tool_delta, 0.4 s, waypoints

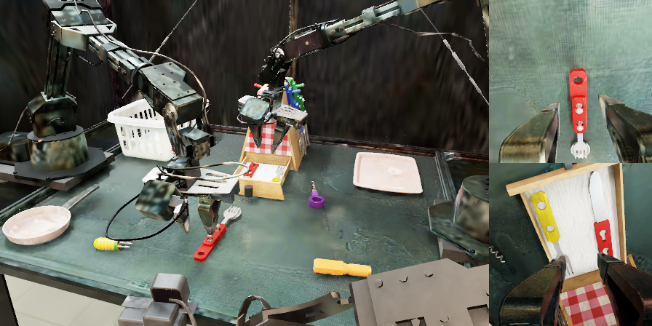R 51 331 866, -13 99 9, -87 -16 46, 30. L -76 366 580, 4 100 6, -94 2 34, 35. Camera 432, 0 40 92, 100 0 0

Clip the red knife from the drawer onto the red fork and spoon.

R501539531514479475499 L497500516499500499501
